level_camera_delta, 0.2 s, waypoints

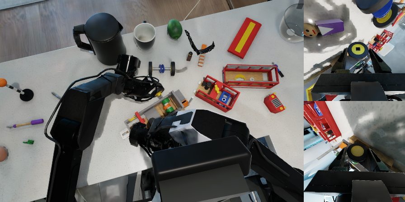R 89 765 141, 34 75 57, -66 62 -42, 59. L 14 764 252, 64 75 13, 65 -63 42, 59. Camera 816, 0 96 27, 100 0 0

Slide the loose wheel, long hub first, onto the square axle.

R500501502500502500459 L502499496499502499459
